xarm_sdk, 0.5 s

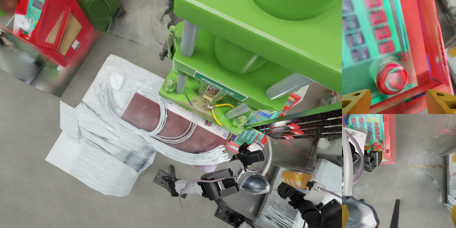R 275 -243 305, 46 1 -89, 0 -100 -1, 94. L 404 -132 -9, 55 -37 -75, -35 -92 20, 49. Camera 201 313 1107, 15 8 -99, 47 -88 0
right.set_servo_cartesian([274.8, -242.9, 304.8, -179.0, -27.3, -0.4])
right.set_gripper_position(850)
left.set_servo_cartesian([403.9, -131.9, -8.6, 165.2, -39.5, -11.1])
left.set_gripper_position(442)

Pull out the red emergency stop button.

right.set_servo_cartesian([274.9, -242.7, 305.0, -179.0, -27.4, -0.4])
left.set_servo_cartesian([418.4, -135.9, -24.5, 168.5, -40.1, -10.4])
left.set_gripper_position(445)
